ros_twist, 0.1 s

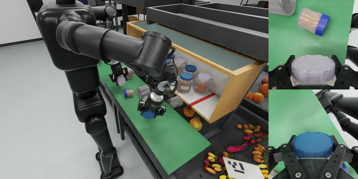R 254 -290 181, -12 21 -97, -84 49 21, 71. L 234 82 166, 18 -19 -97, -97 -19 -14, 72. Camera -9 -719 769, 31 71 -63, 91 -41 -1

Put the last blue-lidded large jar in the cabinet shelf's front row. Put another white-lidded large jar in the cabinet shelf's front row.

right_twist: {linear: {x: 0.036, y: 0.087, z: 0.067}, angular: {x: 0.52, y: 0.21, z: -0.99}}
right_gripper: {position: 0.031}
left_twist: {linear: {x: 0.052, y: 0.011, z: 0.065}, angular: {x: -0.46, y: -0.16, z: 0.18}}
left_gripper: {position: 0.031}
